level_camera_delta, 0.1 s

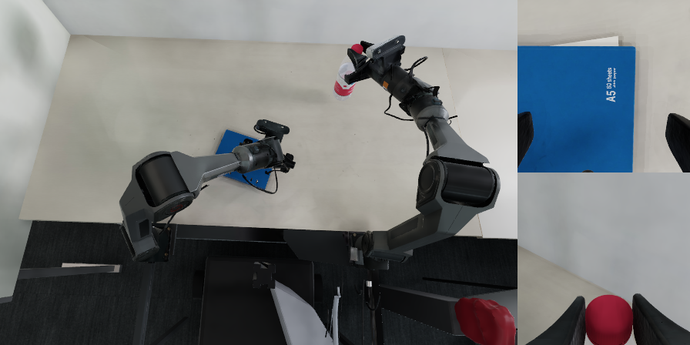R 267 618 530, -44 29 85, 87 -12 49, 31. L 30 809 300, -1 95 31, 94 11 -32, 98. Camera 878, 1 96 29, 100 -1 0

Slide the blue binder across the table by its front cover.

R503505518497507505490 L495507500500500502501
